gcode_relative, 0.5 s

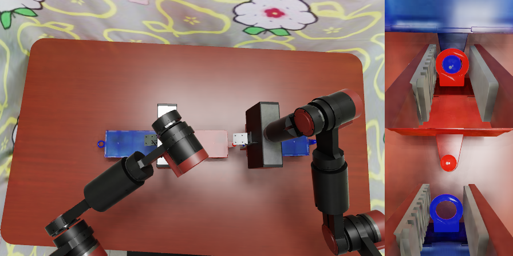R 389 -138 61, 0 17 -98, 100 0 0, 21. L 392 69 41, 0 8 -100, 100 0 0, 21. Camera 294 2 805, 18 0 -98, -1 -100 0

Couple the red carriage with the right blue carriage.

T1 G91 G1 X-0.5 Y3.1 Z-1.6 A-0.1 B0.1 C0.2 S0.0
T2 G91 G1 X0.8 Y-1.5 Z-2.1 A-0.3 B-0.1 C-0.1 S0.0
